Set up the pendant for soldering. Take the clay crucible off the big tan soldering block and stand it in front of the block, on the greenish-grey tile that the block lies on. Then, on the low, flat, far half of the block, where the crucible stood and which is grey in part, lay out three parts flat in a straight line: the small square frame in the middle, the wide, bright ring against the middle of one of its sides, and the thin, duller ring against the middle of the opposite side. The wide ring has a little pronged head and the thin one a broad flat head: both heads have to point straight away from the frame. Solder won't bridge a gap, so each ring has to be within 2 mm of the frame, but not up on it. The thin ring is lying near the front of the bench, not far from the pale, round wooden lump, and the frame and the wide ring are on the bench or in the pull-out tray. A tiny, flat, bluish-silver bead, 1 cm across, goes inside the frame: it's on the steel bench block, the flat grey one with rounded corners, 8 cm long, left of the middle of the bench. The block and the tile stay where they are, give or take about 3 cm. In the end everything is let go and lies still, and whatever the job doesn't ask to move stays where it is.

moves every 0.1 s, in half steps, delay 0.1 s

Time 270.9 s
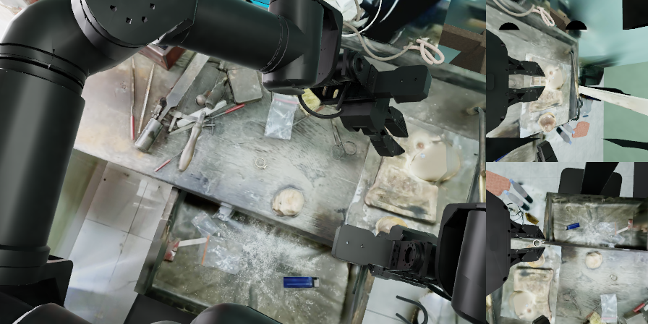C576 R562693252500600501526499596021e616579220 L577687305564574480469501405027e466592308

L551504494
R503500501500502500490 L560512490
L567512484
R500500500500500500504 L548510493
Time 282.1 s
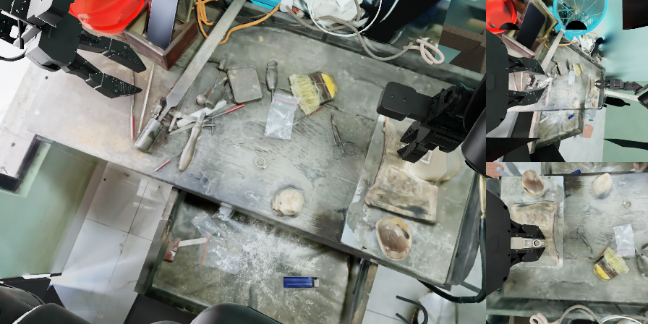C576 R585701307500600501535499594021e603586239 L452670330567574492487501401037e373593267

R500506500500500500504 L492500501
L496500500
R501502497500500500490
hold
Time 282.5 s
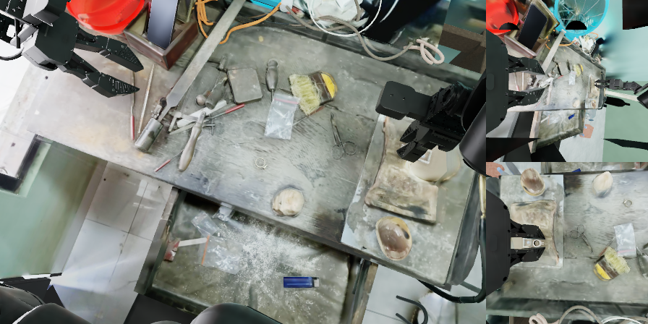C576 R585702307500600501535499594021e602587239 L451670330567574492487501401037e373593267

R499502498500500500504
hold
R501502497500500500490
R507502495
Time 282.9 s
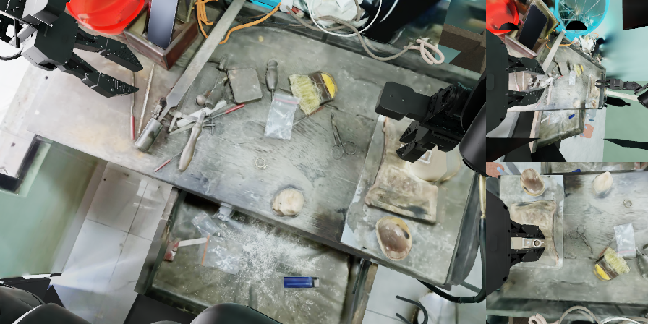C576 R585702307500600501534499594021e602587239 L451670330567574492487501401037e373593267

R511504494500496500504
R511504494
R507502495498498501490
R504502499
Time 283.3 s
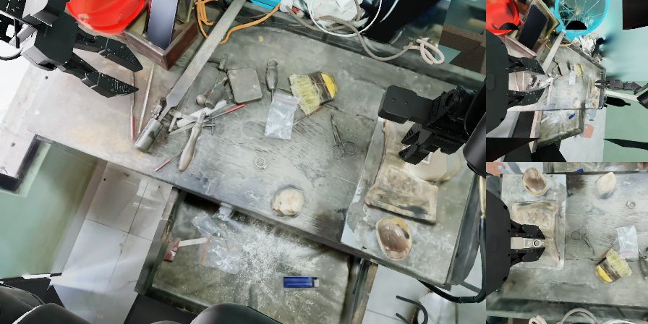C576 R586703306500600501533499595021e603587238 L451670330567574492487501401037e373593267

R505502502499500498504
R503504501
R499506498500500500490
R501508497
